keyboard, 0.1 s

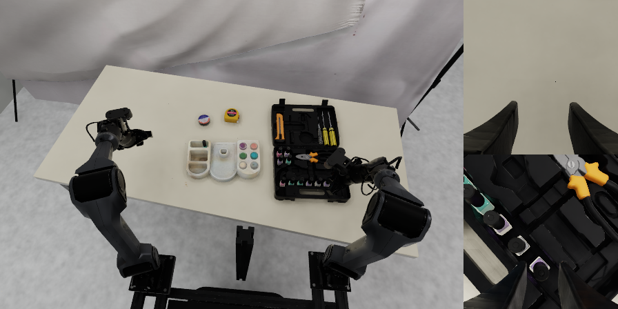R 343 883 429, -26 90 35, 72 -6 69, 25. L -372 826 546, -9 93 36, 97 0 25, 39. Camera 962, -1 86 51, 100 2 0

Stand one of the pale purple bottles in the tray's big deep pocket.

-
